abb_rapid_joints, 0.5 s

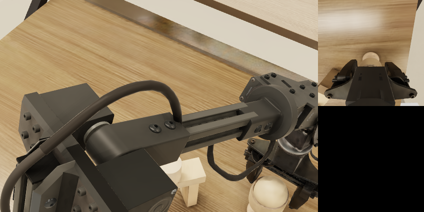R joints -21 20 7 1 65 -18, 322 -133 56, -2 1 -100, -8 -100 -1, 50. Camera 3 -154 576, 53 32 -79, 53 -85 0
MoveAbsJ [-21.5,19.6,7.0,1.4,64.7,-18.5], vmax, fine, tool0;
g_MoveTo 49.8;

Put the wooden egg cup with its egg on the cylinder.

MoveAbsJ [-22.3,16.2,11.5,1.5,63.2,-19.1], vmax, fine, tool0;
g_MoveTo 50.7;
